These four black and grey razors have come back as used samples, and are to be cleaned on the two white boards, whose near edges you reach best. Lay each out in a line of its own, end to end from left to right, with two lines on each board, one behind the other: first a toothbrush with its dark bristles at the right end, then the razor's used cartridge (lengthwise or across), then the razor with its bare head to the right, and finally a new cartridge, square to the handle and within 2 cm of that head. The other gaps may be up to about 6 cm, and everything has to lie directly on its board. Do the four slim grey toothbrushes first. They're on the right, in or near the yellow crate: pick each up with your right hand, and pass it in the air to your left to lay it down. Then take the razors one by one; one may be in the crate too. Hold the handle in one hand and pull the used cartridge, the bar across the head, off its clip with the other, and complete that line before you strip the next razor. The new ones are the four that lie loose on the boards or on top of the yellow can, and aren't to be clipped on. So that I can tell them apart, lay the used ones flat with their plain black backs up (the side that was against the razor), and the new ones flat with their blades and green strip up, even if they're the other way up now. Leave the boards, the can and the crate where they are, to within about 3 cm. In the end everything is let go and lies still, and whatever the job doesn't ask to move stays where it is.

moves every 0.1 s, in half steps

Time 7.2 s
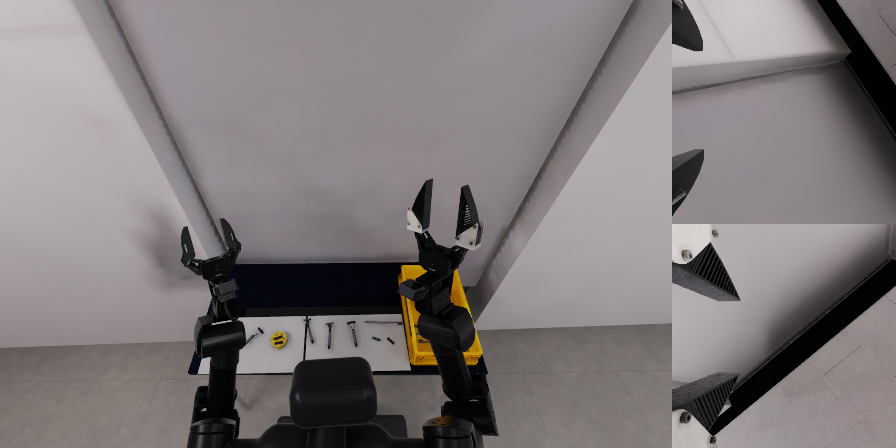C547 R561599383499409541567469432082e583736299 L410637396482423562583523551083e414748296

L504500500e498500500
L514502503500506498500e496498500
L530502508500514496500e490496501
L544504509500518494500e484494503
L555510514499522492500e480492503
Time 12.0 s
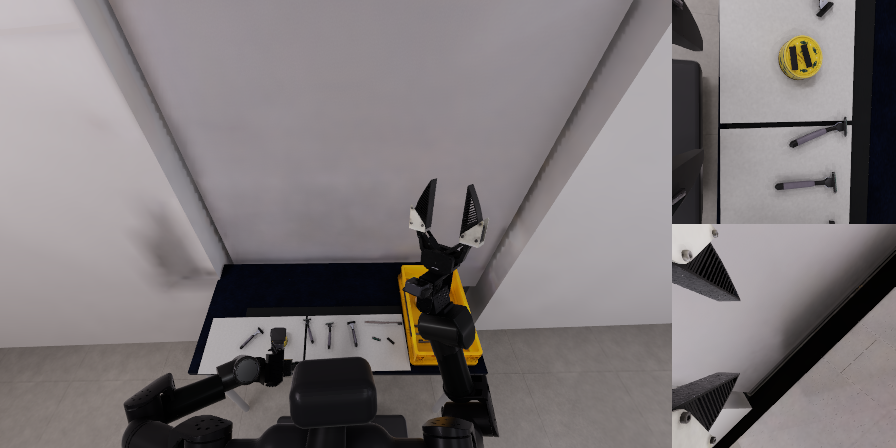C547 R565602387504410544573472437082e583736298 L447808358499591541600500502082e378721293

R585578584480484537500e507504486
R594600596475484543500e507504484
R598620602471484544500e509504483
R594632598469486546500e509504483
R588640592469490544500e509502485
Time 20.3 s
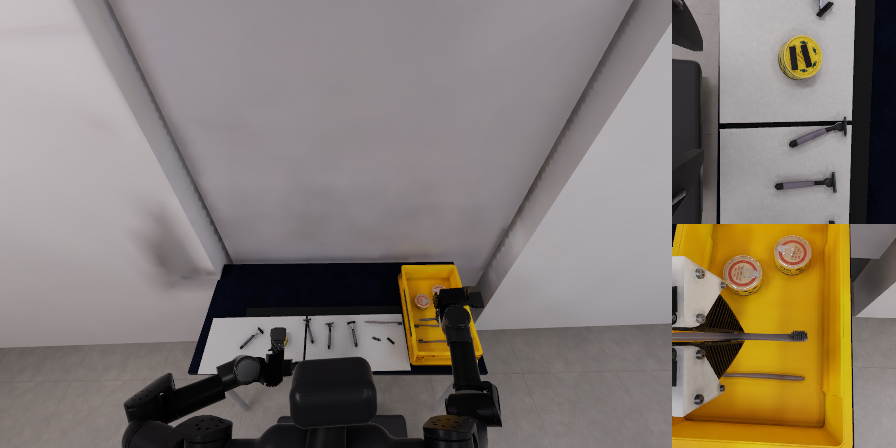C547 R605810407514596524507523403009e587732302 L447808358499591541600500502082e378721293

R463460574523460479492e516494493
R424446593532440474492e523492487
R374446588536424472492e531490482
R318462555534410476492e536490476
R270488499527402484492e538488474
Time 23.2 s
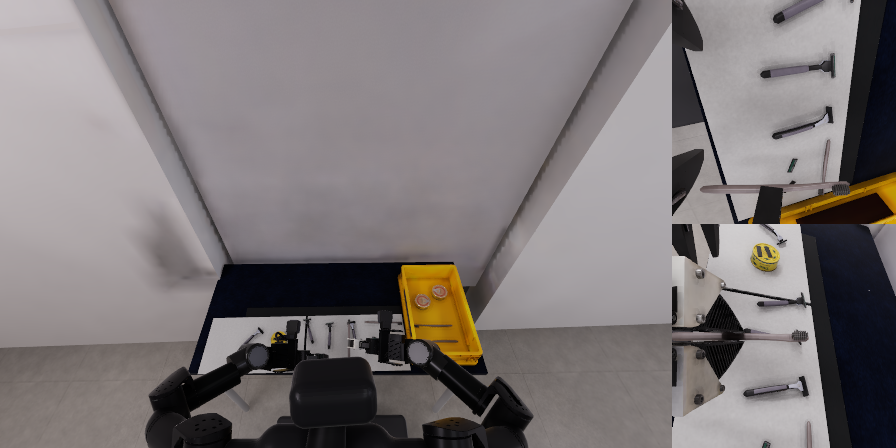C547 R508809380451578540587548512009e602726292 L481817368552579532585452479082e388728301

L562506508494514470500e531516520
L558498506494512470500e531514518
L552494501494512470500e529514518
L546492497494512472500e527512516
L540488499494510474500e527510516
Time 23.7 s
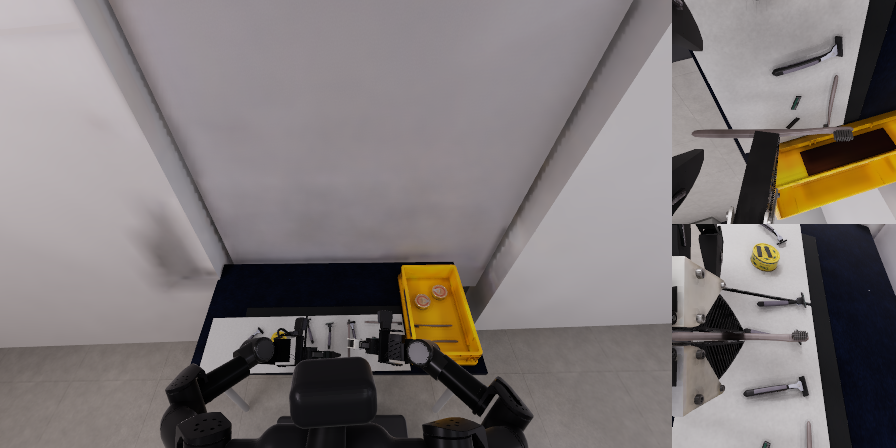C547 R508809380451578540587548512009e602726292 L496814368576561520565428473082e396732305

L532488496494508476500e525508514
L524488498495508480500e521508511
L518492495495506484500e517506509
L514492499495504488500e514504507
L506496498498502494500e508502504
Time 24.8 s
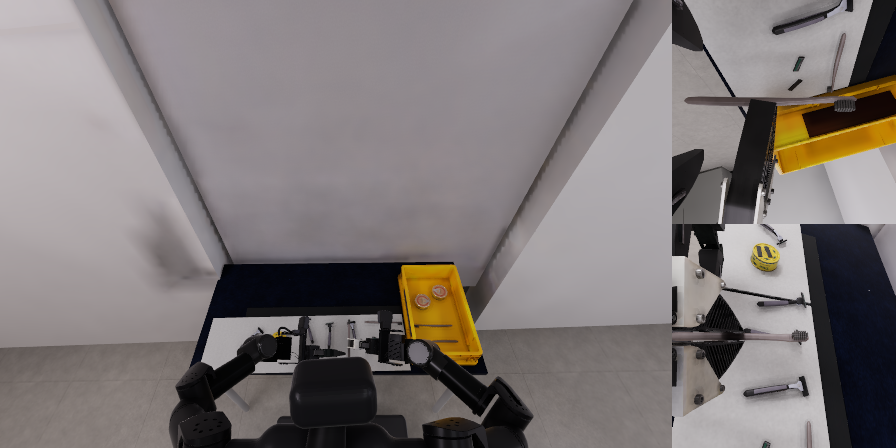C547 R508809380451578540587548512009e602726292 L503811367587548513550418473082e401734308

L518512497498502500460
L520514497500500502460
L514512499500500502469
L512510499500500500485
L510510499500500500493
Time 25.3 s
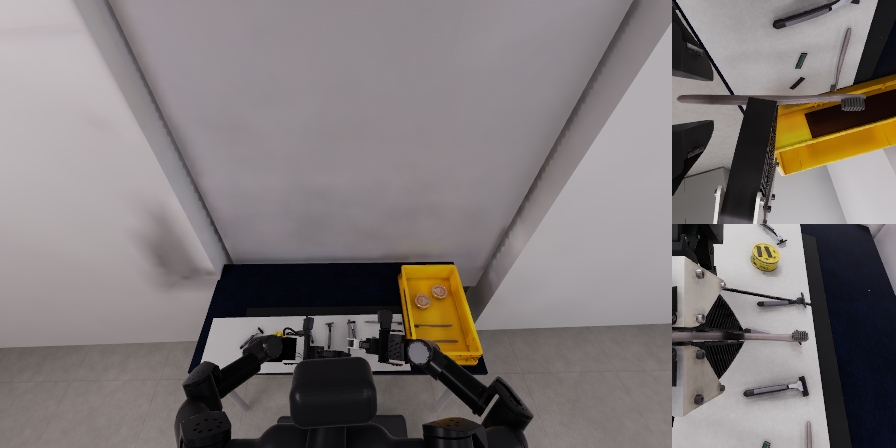C547 R508809380451578540587548512009e602726292 L507813367587549512550418473035e405735309

L510510501
L512510499
L510508501
L506506500500500500466
L502504500500500500466
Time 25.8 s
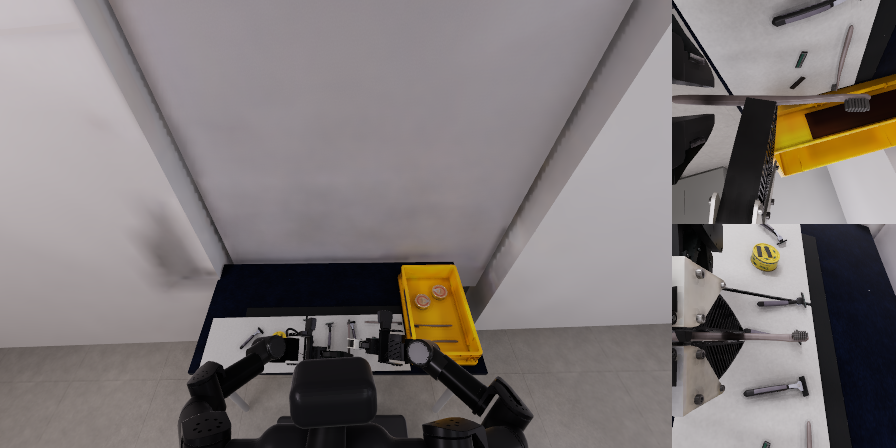C547 R508809380451578540587548512009e602726292 L509815367587548512550418473016e407736309

L500502500500500500476
L500502500498500500492
L500502500498500500492
L500502500500500502492
hold
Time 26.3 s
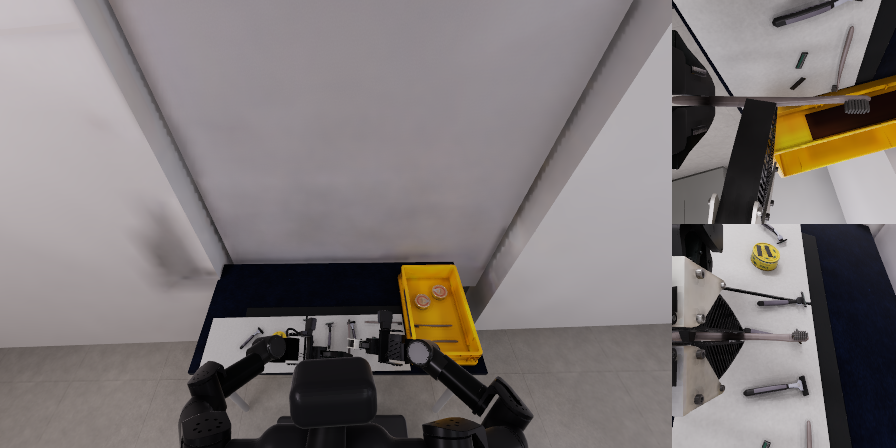C547 R508810380452578540587548512009e602726292 L509815367587549512550418473008e407736310

hold
hold
hold
R500500500500500502520
R500500500500500502520
R500500500500500500517
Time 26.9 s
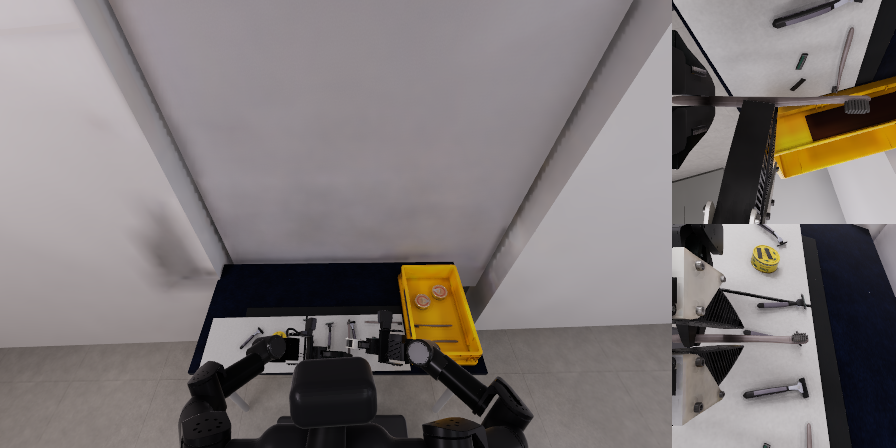C547 R507809380451578539587548513022e602726292 L509815367586549512550418473008e407736310

R504502500500502498509
hold
hold
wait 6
R500480504e504494504
R499432512500502502500e513482509
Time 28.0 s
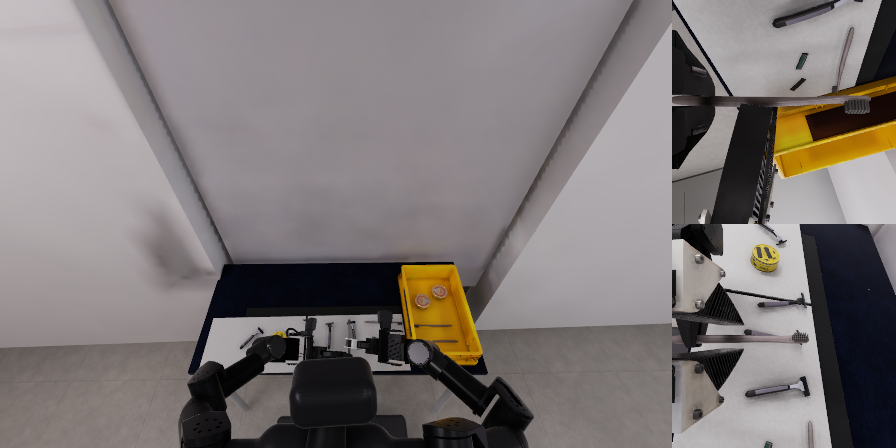C547 R507807379451578539587549511028e603725292 L509815367586549512550418473008e407736310

R501378516e523468513
R503352514e527458516
R504362500e527458514
R506408494504496496500e519470509
R506462498e508486504
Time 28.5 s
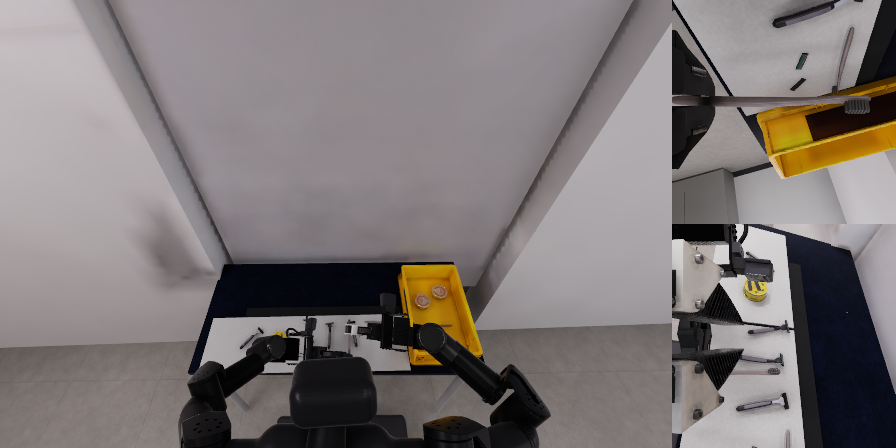C547 R507779380451578540587549511028e607718295 L509815367586549512550418473008e407736310

R504492500
hold
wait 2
R500500502e500498502
R496502508504496500500e500498506
R489506515508494499500e497496512
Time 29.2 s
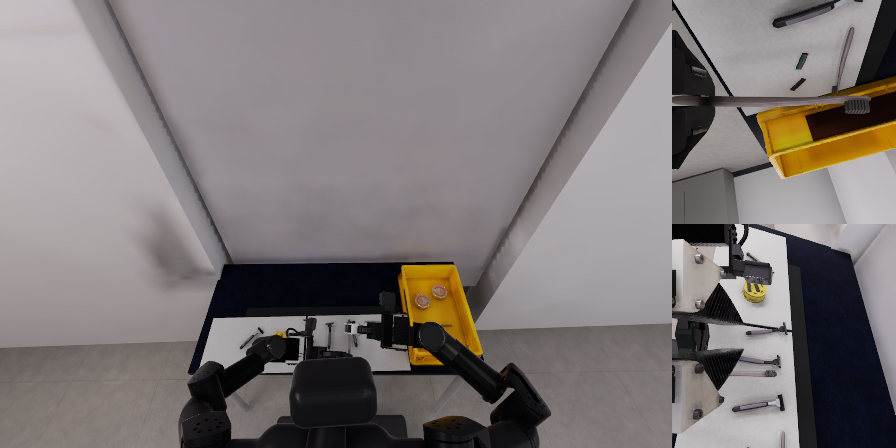C547 R507779381451577541587548515028e607717296 L509815367586549512550418473008e407736310

R487512523510492497500e495492518
R480510531514488497500e494490524
R478510539520482495500e492486530
R476514539522478493500e492482534
R480518537523476491500e490478535
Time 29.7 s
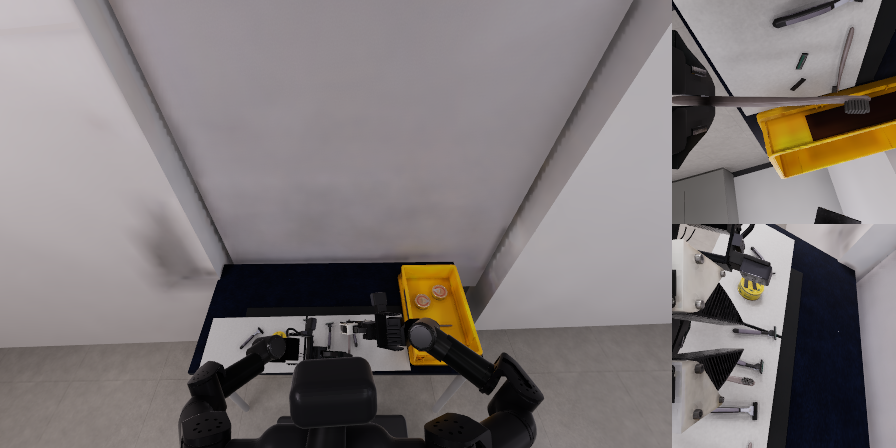C547 R502784387448573544585540535028e606713302 L509815367586549512550418473008e407736310

R482520537525472488500e490476537
R488524535525466486500e489472541
R496528530523462481500e489466541
R514536527521460477500e489462541
R529542520520456473500e491458540
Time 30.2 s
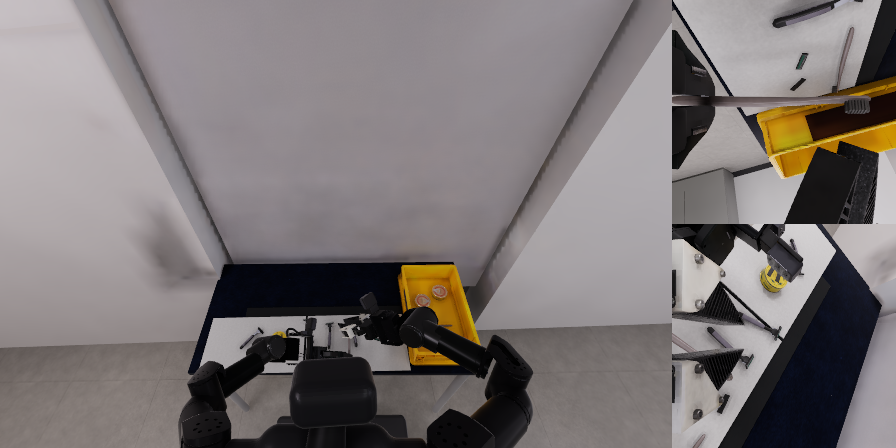C547 R501794392444573539571517568028e604706311 L509815367586549512550418473008e407736310

R549546517518454469500e492456536
R571546515514454465500e492452534
R595548514511456461500e494450532
R619544516507458458500e494448528
R641534519503460456500e494446526
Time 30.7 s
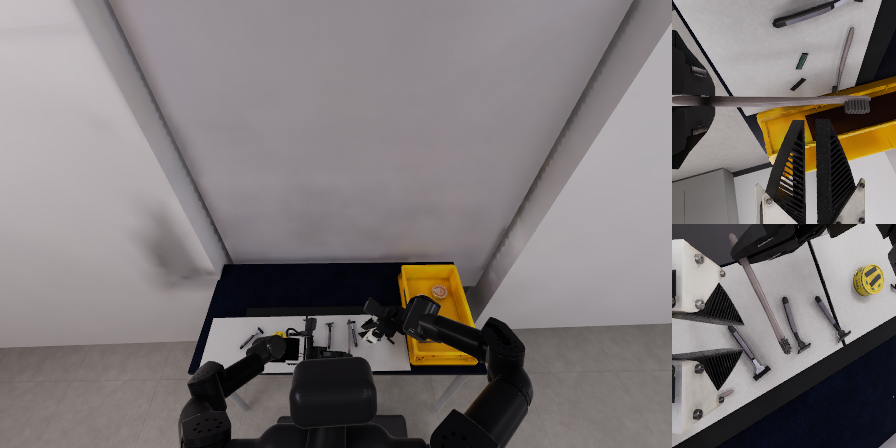C547 R525810391458588523538493592028e602695318 L509815367586549512550418473008e407736310

R661522522501464452500e497446522
R673508523499470452500e497448518
R679494521497474452500e497450514
R681480521495478454500e497452510
R671468519495484456500e497456508
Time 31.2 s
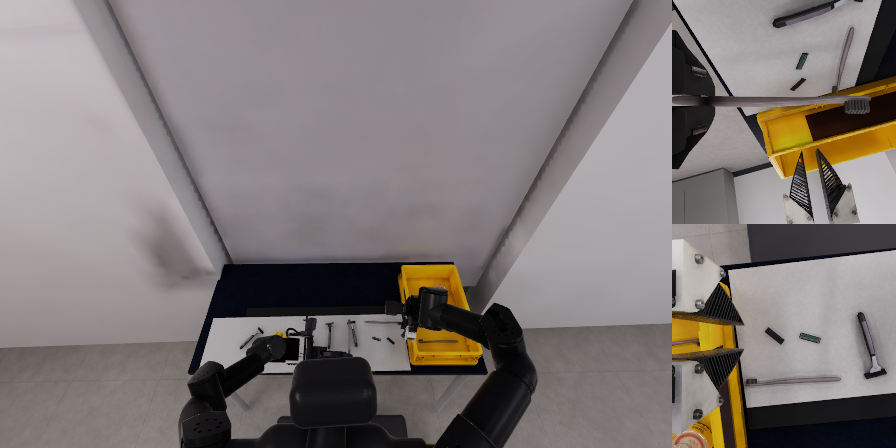C547 R570812392495599512509489599028e602684321 L509815367586549512550418473008e407736310

R659458518495488460500e498462506
R637456515494492466500e498466504
R611458513496494472500e498472504
R580464509497496480500e498480502
R546476509499498488500e500488502
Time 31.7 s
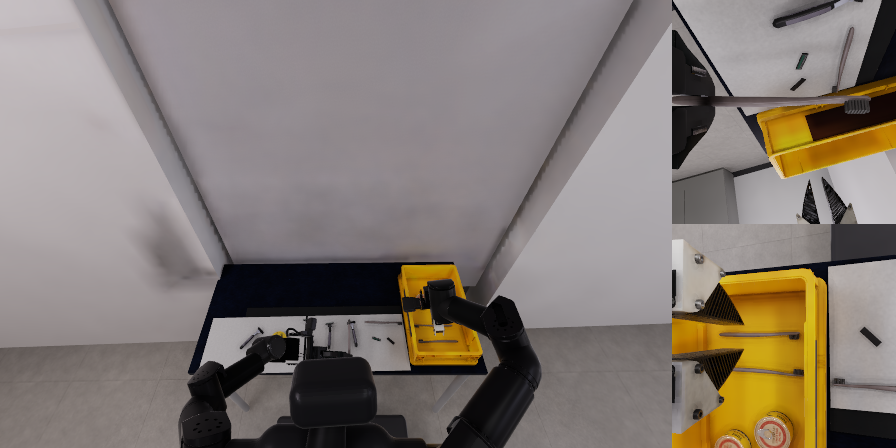C547 R599804393519598507500493600028e602678322 L509815367586549512550418473008e407736310

R518488505e498494502
R504498502
hold
hold
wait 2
R504512502e496508504
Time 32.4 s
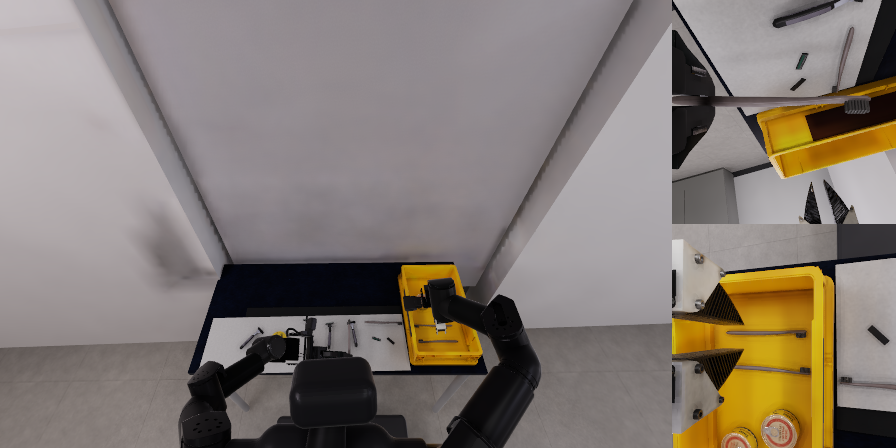C547 R601803394521598507500493600028e601678323 L509815367586549512550418473008e407736310

R505546508e483530513
R503590508e467560522
R498624500e452584525
R493636486e447594519
R487624477e451586509
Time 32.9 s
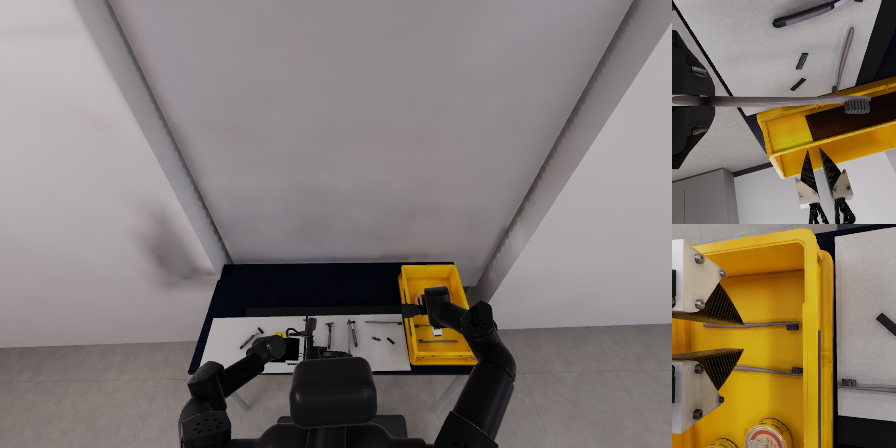C547 R602822398521597509500491600028e593691327 L509815367586549512550418473008e407736310

R488588475e466560502
R491544483e486528499
R494514494
hold
hold
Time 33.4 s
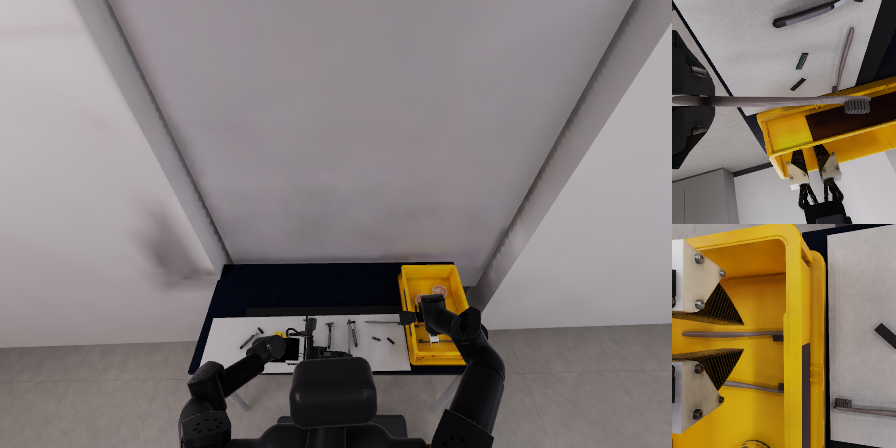C547 R600833395521598507500493600028e589699327 L509815367586549512550418473008e407736310

hold
L502502496502504500492e502500502
L507510488506510504492e509498509
L513520481509520511492e519496517
L518530473515530515492e530494526
L516538471519538519492e538490532
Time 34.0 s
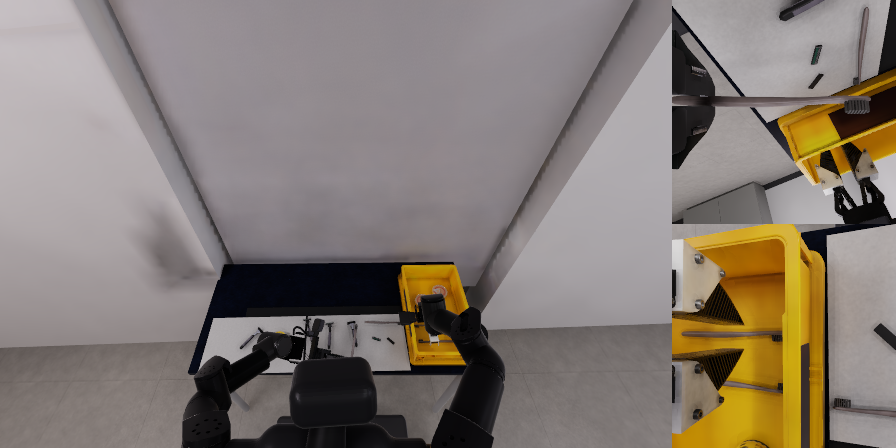C547 R600834395521598507500493600028e589699327 L511820363583556502551426456008e412735314

L506548470521544523492e544488537
L493550480524548528492e548484539
L476552492526550534492e550480539
L463548508526550538492e552476539
L452540525526548538492e552472537
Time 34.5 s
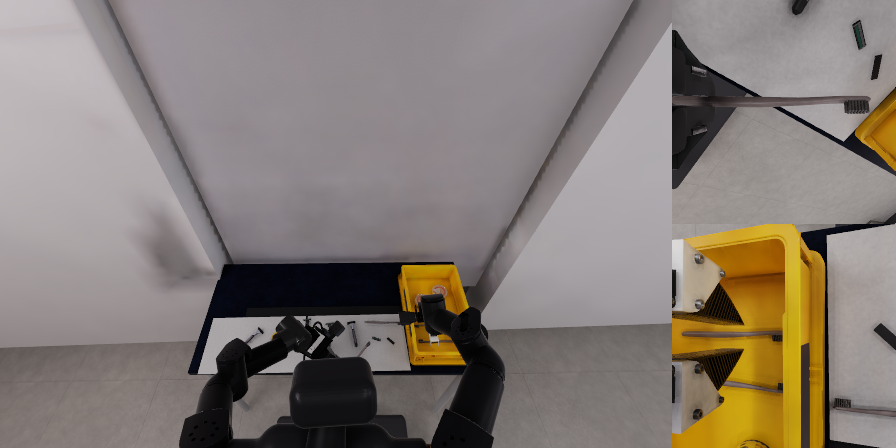C547 R600834395521598507500493600028e589699327 L506833360559579484540454421008e424730323

L443530540526544538492e546472533
L437520552526538540492e542472529
L442508558524532536492e539474524
L450498557520526529492e531476518
L461494546515518523492e523482513
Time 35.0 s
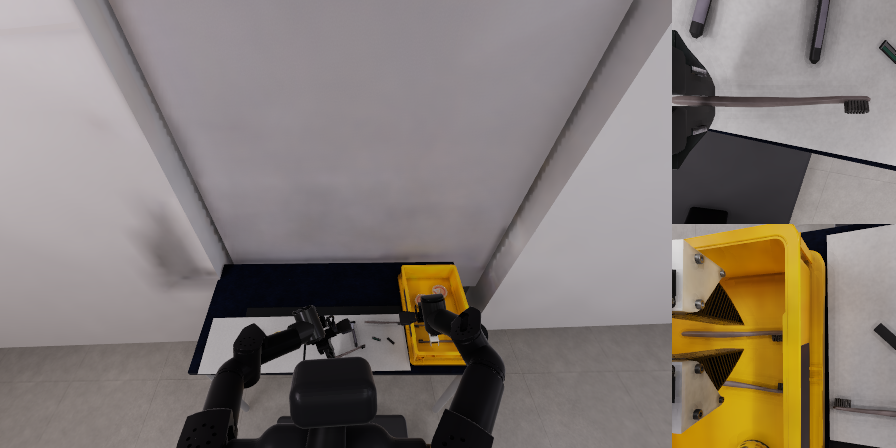C547 R600834395521598507500493600028e589699327 L492837373527596489523483404008e433724329

L476494529509510515492e516490507
L491498511504504504492e506496502
hold
hold
hold
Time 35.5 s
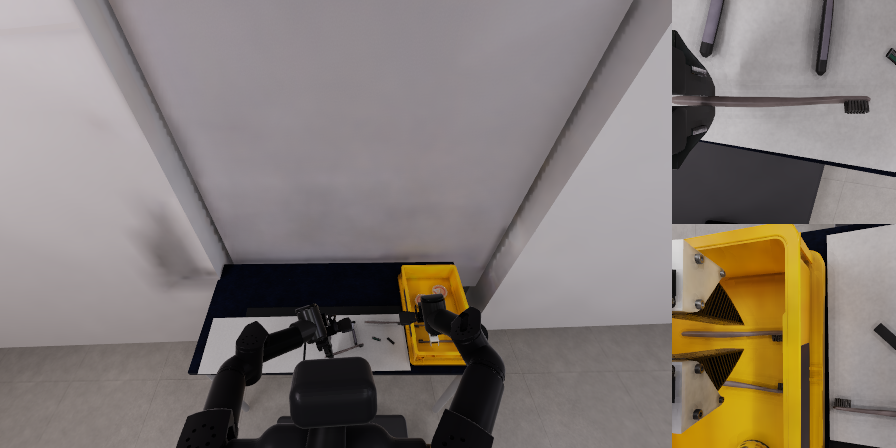C547 R600834395521598507500493600028e589699327 L490836376523597491520486403008e435723330

hold
L486508505505508508492e506500500
L457520521520522527492e514504499
L444522535532534540492e522506497
L464512528524528532492e518506497
L490504507509512513492e510502499
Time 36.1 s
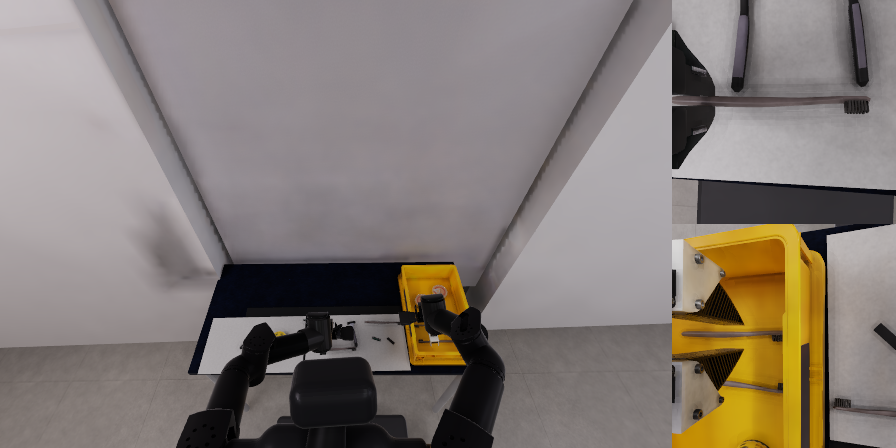C547 R600834395521598507500493600028e589699327 L480839383501600507503507400008e438724330

hold
hold
hold
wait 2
L500510500
L500520502500502498492
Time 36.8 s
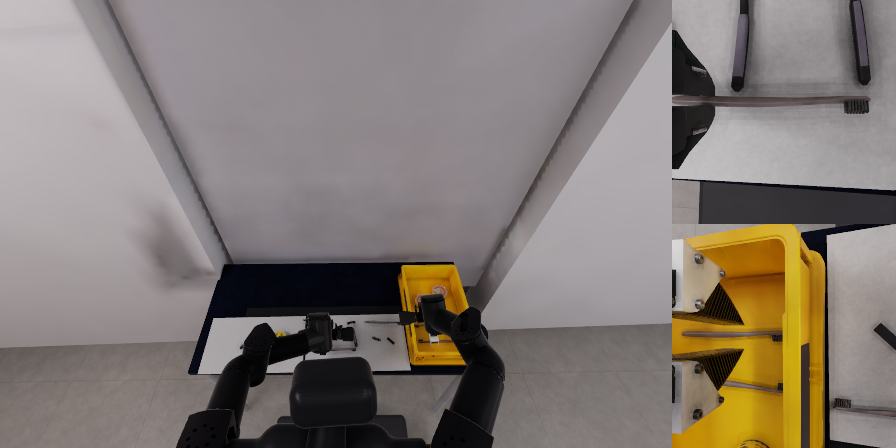C547 R600834395521598507500493600028e589699327 L480840383500600507502507400008e439724329

L502526500
L500528498
L500516496500502500515
L498508496500500500515
L500502498500500500512
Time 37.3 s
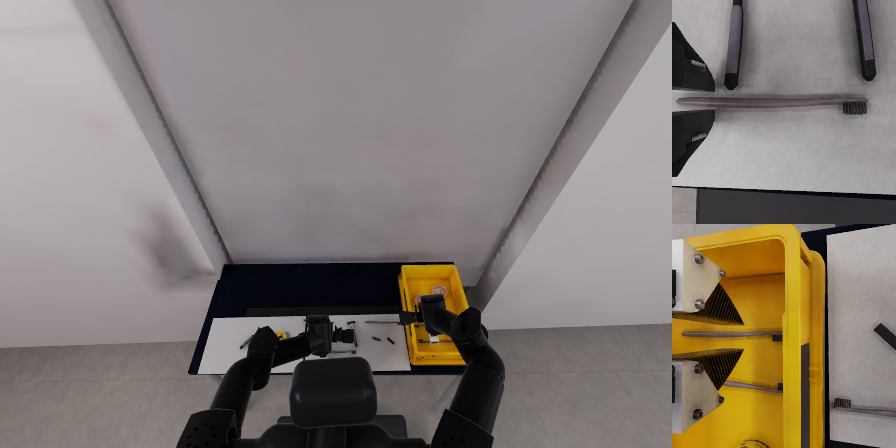C547 R600834395521598507500493600028e589699327 L480844383501600508501508400018e441726328

L502502498500500500506
hold
hold
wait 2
L500460498
L498420494
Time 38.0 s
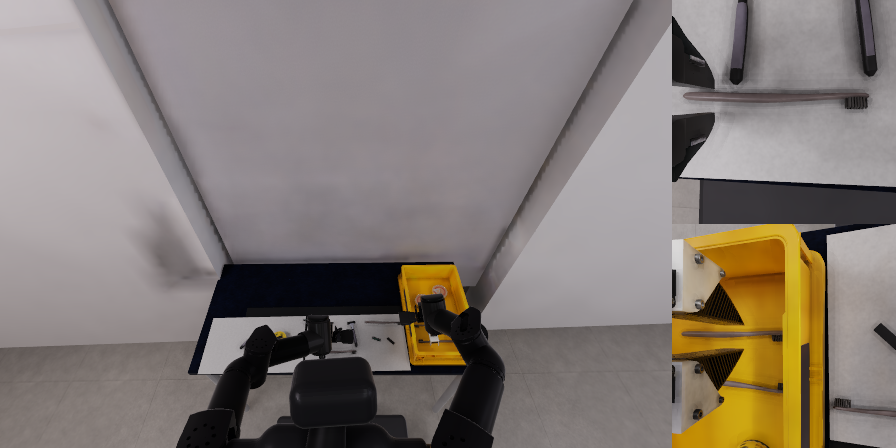C547 R600834395521598507500493600028e589699327 L479840381500600507501507400022e439725329

L506436502
L514476501
L504500496
hold
hold
R502520498
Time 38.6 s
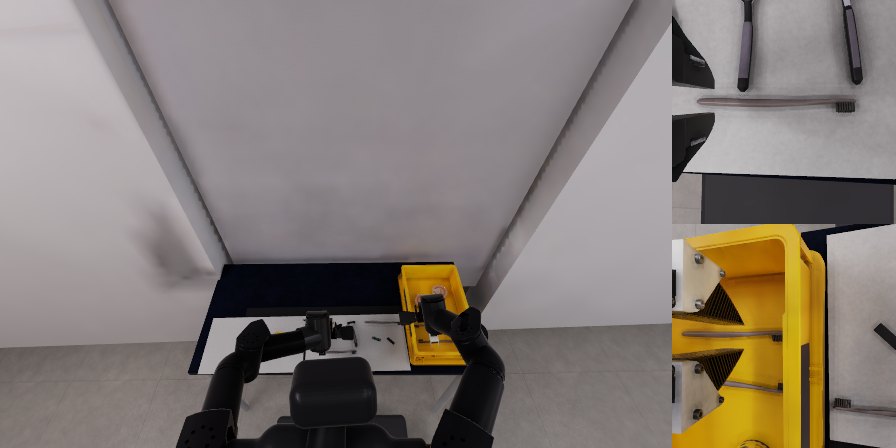C547 R600834395521598507500493600028e588700327 L480834382501600508501508400022e434721331

R504540496502498500500
R504548492
R505546488
R504534494
R502528496
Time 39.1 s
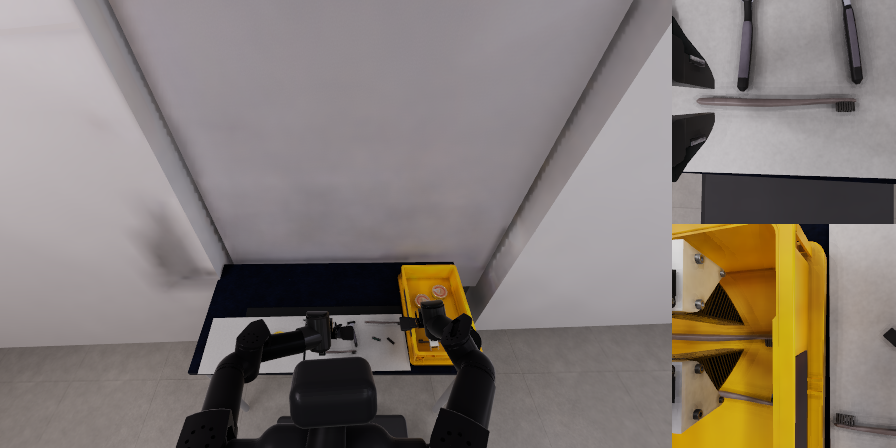C547 R602843394521597508499492600028e584706326 L480834382501600508501508400022e434721331

R500516500500500500472
R498506500500500500472
R498502500500500502480
R498502498500500502493
R498504498500500500493
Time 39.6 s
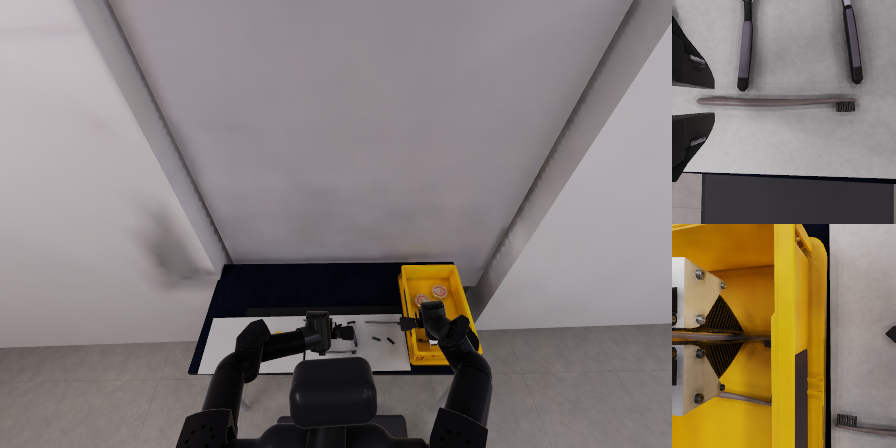C547 R602844394521597508499492600008e583708326 L480834382501600508501508400022e434721331

R498504498500500500493
R498496498
R498488498
R500466498
R508446503
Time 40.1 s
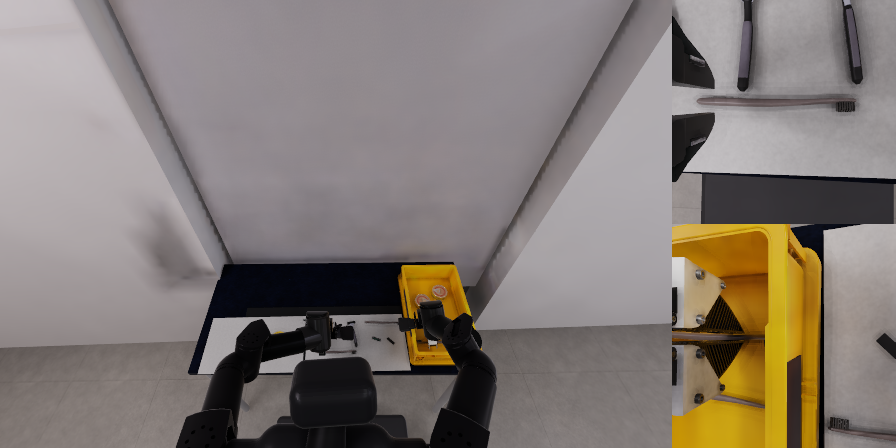C547 R600841393521598507499493600008e585705326 L480834382501600508501508400022e434721331

R509456511
R509478511
R508494503
R506498498
R508498501
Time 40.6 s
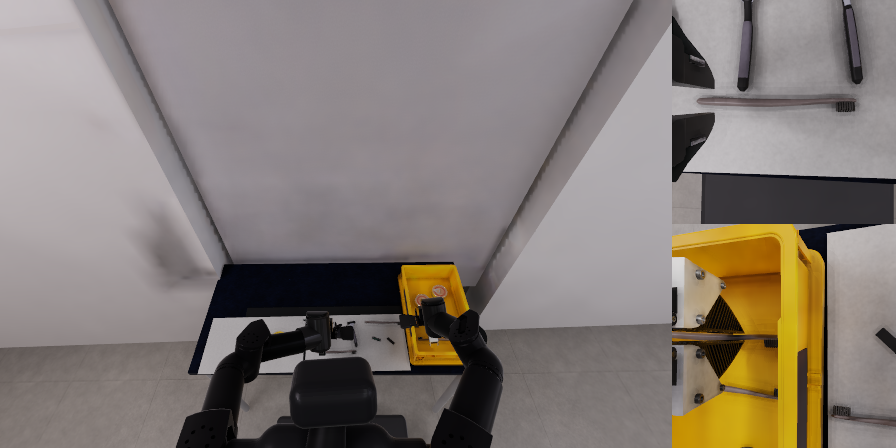C547 R601837394520598508499492600008e588701326 L480834382501600508501508400022e434721331

R508498501
R506498502
hold
hold
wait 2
L492496496492492494500e486498499
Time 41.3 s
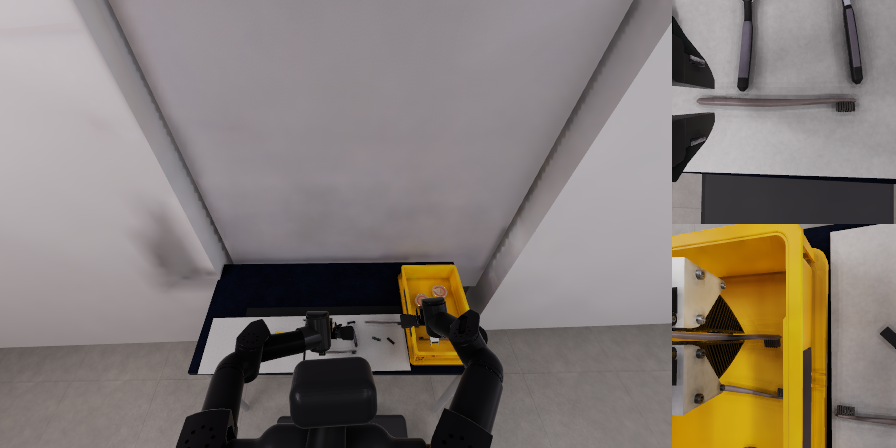C547 R602837394521597508499492600008e588701326 L480834381502600506501506400022e432721331

L473484490479468479500e450496499
L452460501468444460500e412490492
L448430523469434448500e393484485
L455412543477440450500e403482482
L471428540488462465500e437486484
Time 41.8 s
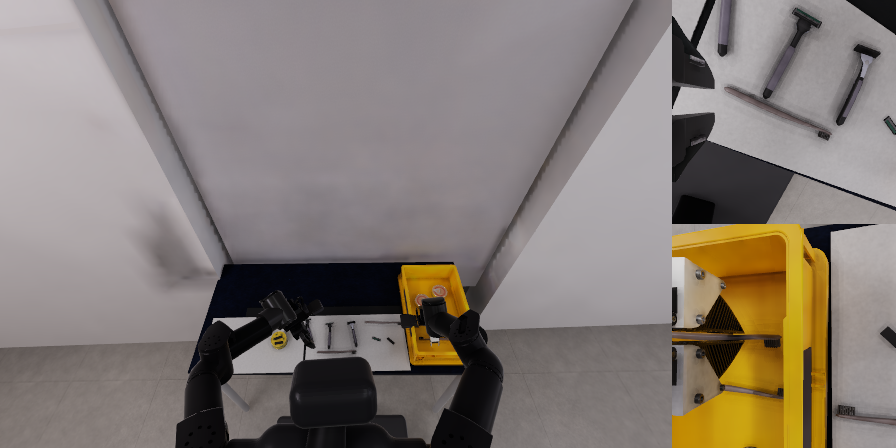C547 R602837394521597508499492600008e588701326 L469821384538592492542474413022e413718328

L493466522497484484500e474494492
L502492504
hold
hold
hold
R502484504500502502493e506488500
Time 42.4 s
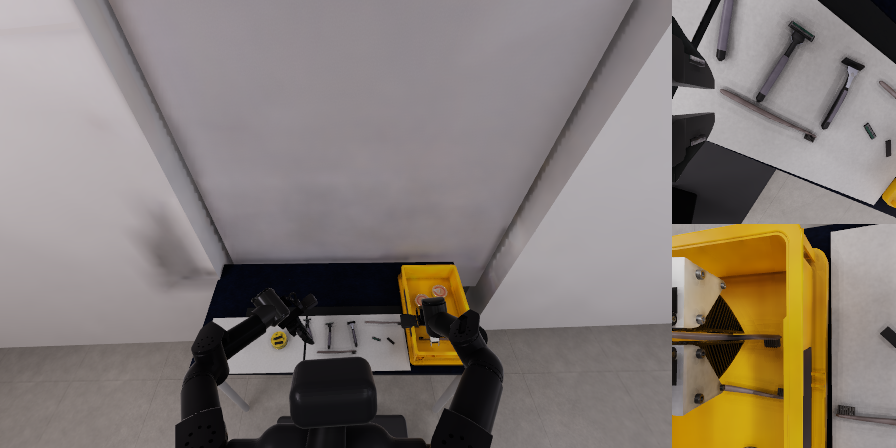C547 R602837394521597508499492600008e588701326 L469818385543590492545472415022e410718328

R503440518500506504493e522462501
R506382538501512508493e542428497
R505332554507516514493e557400488
R497300554509516517493e566386474
R489290541509514519493e565388462
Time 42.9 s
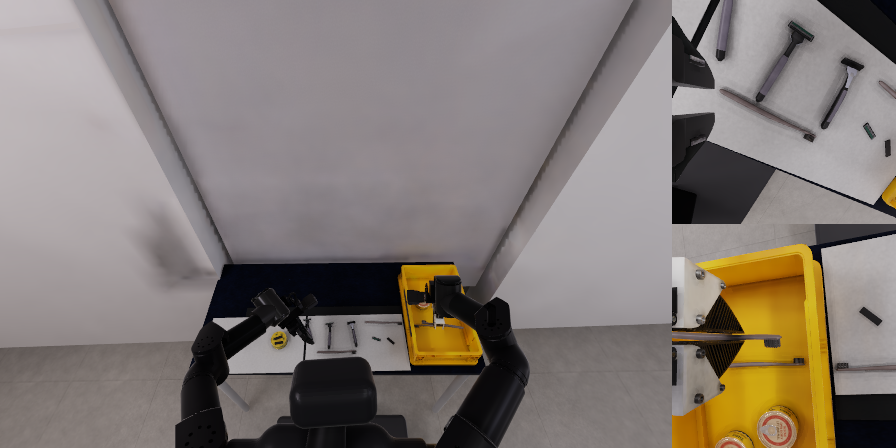C547 R600804399511599505510494599008e599683324 L469818385543590492545472415022e410718328

R480304531511510521493e557404454
R481338517511508517493e547426453
R487394509507504510493e530456466
R494452506504502506493e513482485
R500488504
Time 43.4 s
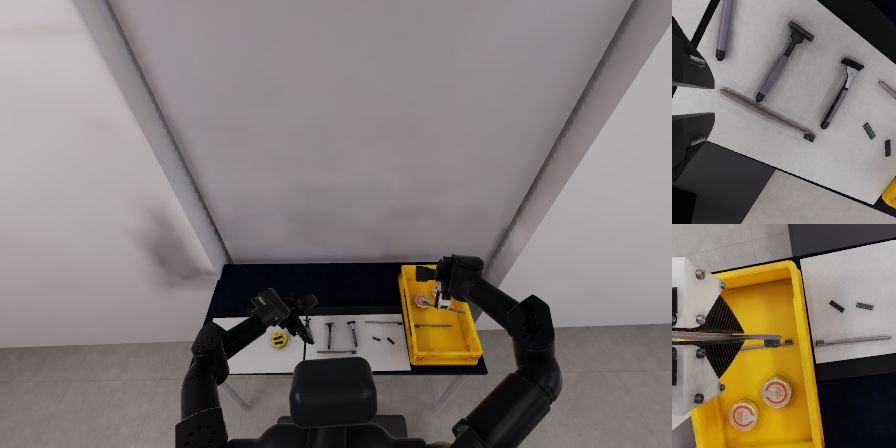C547 R596777402502600510515490598008e607669316 L469818385543590492545472415022e410718328

hold
hold
hold
R490506497e500504500
R462524494497500510493e496512506
R419548485493500522493e489528513
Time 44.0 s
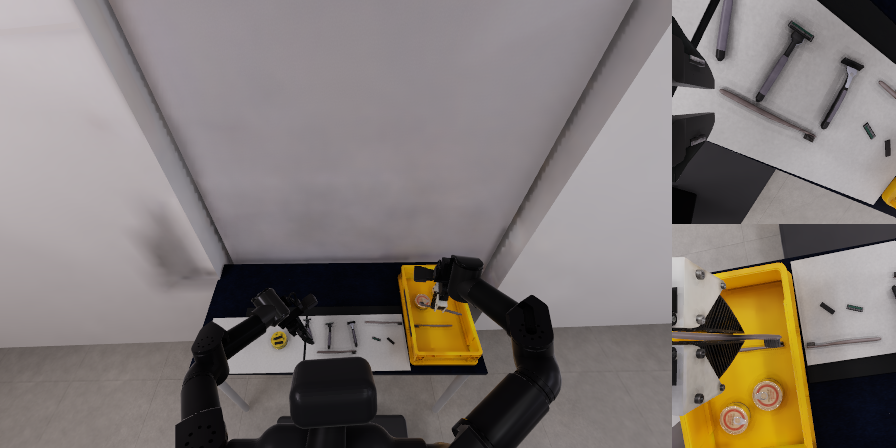C547 R593778402498600509515491598008e607670317 L469818385543590492545472415022e410718328

R379570474488500531493e483544521
R342586464485502541493e479560523
R315594454483506551493e475576522
R293592447480512557493e471590518
R285582442478518563493e467602510
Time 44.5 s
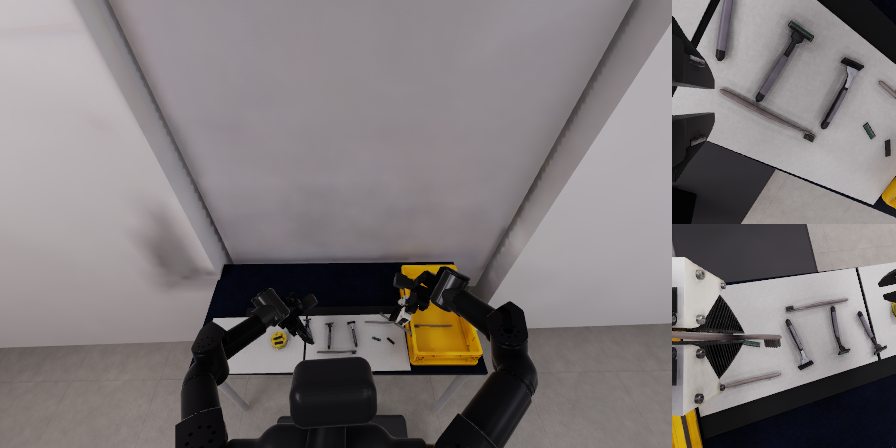C547 R545796395453588500522511597008e601687321 L469818385543590492545472415022e410718328

R283568442476524567493e464610500
R303554451474534566493e463616488
R326542465472542564493e464618474
R361538481470548562493e464616462
R400540494470554556493e465610450
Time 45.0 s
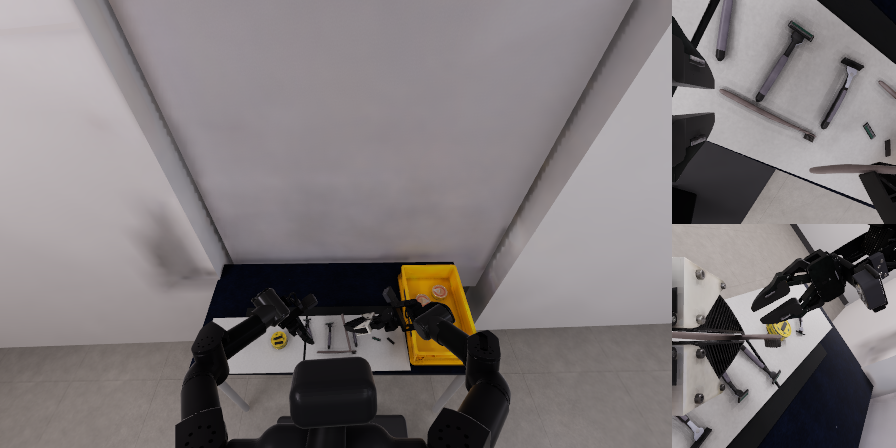C547 R504801392415552510536543583008e593711318 L469818385543590492545472415022e410718328

R442550502469558548493e468600442
R476556502469556542493e472586438
R504564502472550532493e474572440
R520564499476542525493e477558446
R524554496481534517493e483542457
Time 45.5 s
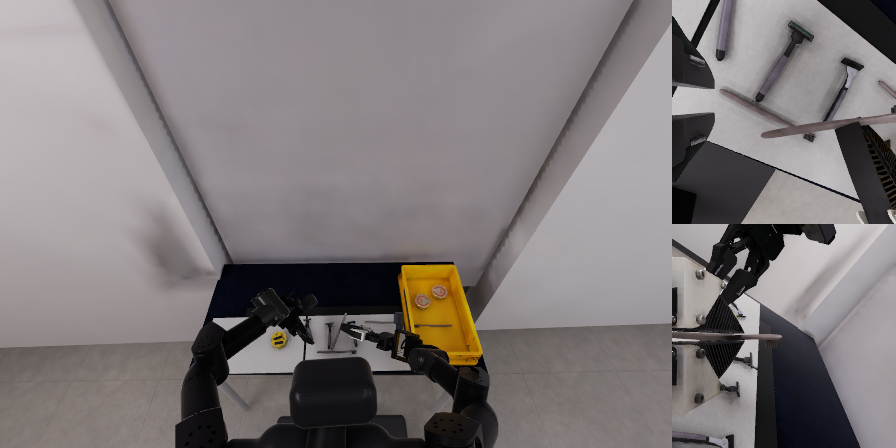C547 R500812398415526546548574547008e586730305 L469818385543590492545472415022e410718328

R515538491487520509493e492524471
R503518490494508504493e495510488
hold
hold
hold
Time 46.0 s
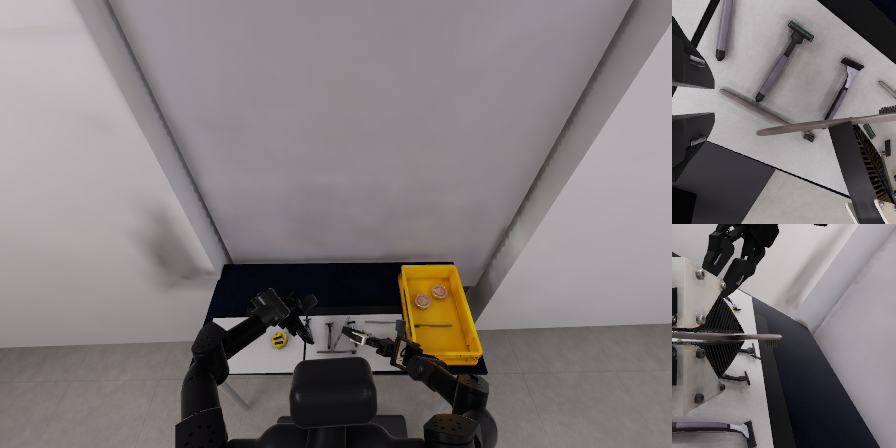C547 R501815397417526550549577540008e585733301 L469818385543590492545472415022e410718328

hold
R492500501500502502493e496504498
R472502500498510506493e491512487
R444506496491518509493e486524473
R421506485485524513493e480532461
R417506479479532515493e479536451
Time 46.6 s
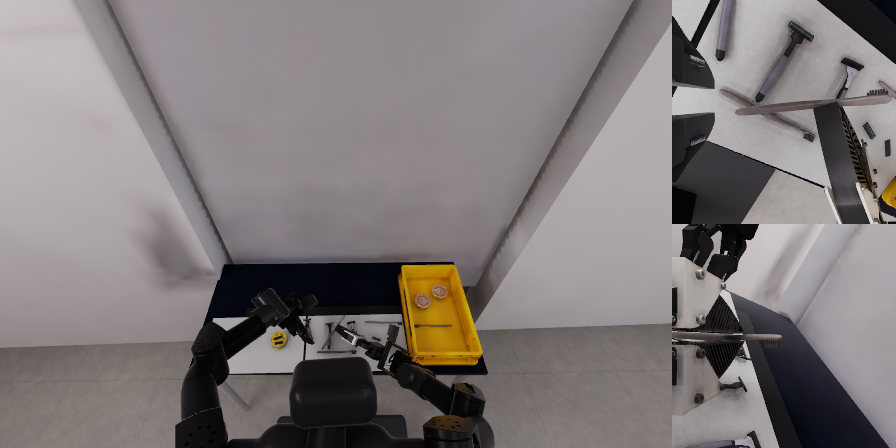C547 R493816399426526562551582527008e582737296 L469818385543590492545472415022e410718328

R422508469473534516493e478536442
R432510462469532518493e476534442
R448512461469528516493e477528446
R462510462475522512493e483522455
R476506472483514509493e488514471
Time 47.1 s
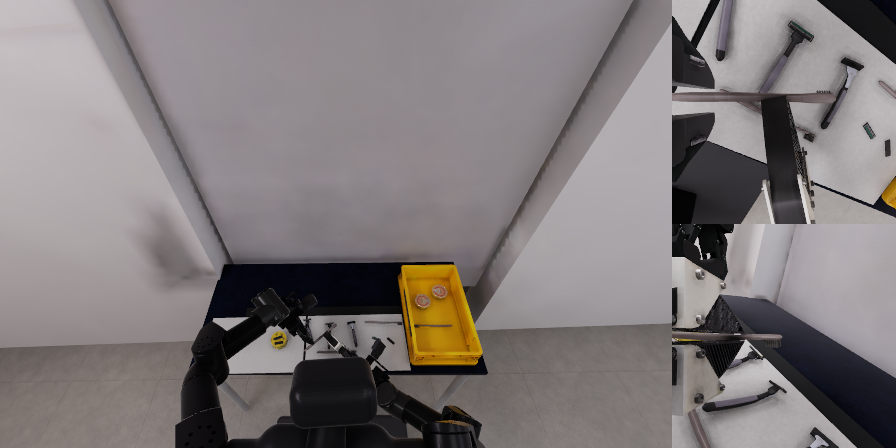C547 R482818394439534572544590496008e578744285 L469818385543590492545472415022e410717328

R485502483492504503493e495506486
R494498496
hold
R496502498
R496502498
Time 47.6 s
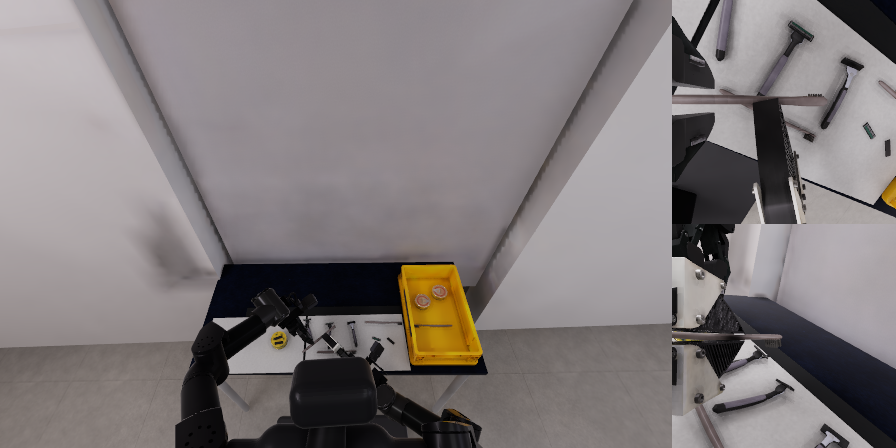C547 R481819392440535572543590492008e577745283 L469818385543590492545472415022e410717328

hold
hold
hold
hold
L504512498500500500514
L506522498500500500514
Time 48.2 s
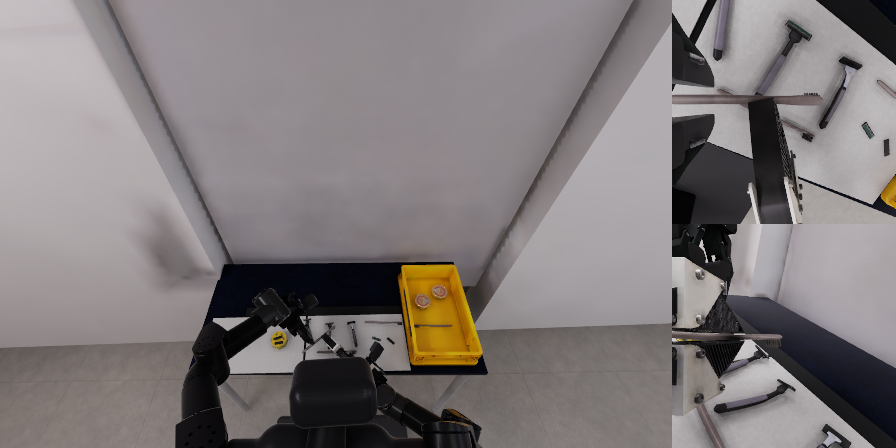C547 R480819392440535572543590492008e577745283 L470819386543590493544472415028e411718328

L504526496500500500511
L500522496498500500505
L498516496
L500514498
L500516496
